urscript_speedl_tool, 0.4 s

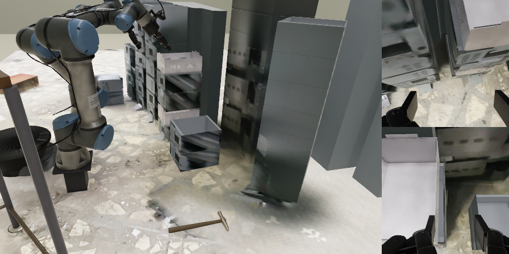R -115 306 1542, 60 77 23, 35 0 -94, 49. L -302 346 1729, 47 87 12, 23 2 -97, 88. Camera 910, 2 45 89, 100 -3 0

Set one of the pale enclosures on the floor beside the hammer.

speedl(in_tool([-0.004, -0.047, 0.000, 0.00, 0.00, 0.00]), a=5) # right
rq_move(114) # right
speedl(in_tool([0.000, 0.000, 0.000, 0.00, 0.00, 0.00]), a=5) # left
rq_move(0) # left
